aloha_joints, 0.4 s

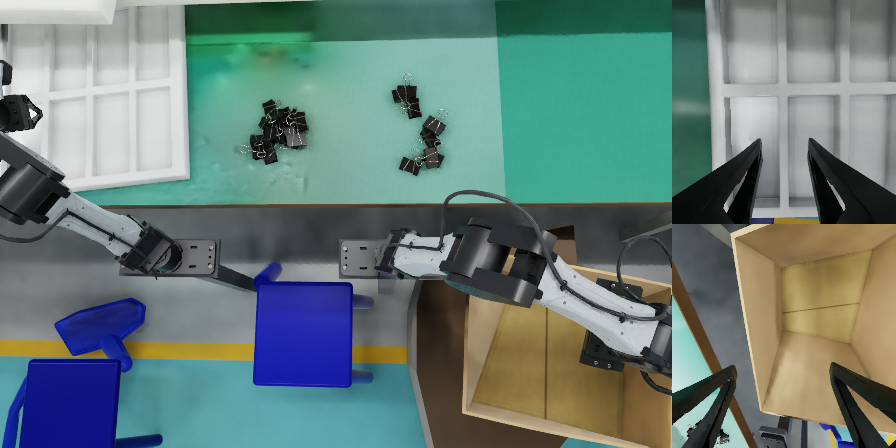R joints -114 111 89 -64 -15 -11, -114 -595 86, 21 -16 -96, -95 19 -24, 98. L joints 53 104 80 -50 18 44, 280 518 101, 41 3 -91, 11 -99 1, 50. Camera -140 -198 1041, 20 8 -98, 2 -100 -7
[0.927, 1.813, 1.394, -0.865, 0.315, 0.776, 0.51, -1.986, 1.943, 1.552, -1.121, -0.259, -0.200, 1.00]

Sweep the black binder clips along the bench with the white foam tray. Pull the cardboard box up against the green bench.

[0.910, 1.840, 1.383, -0.820, 0.308, 0.761, 0.50, -1.988, 1.962, 1.507, -1.054, -0.272, -0.201, 1.00]
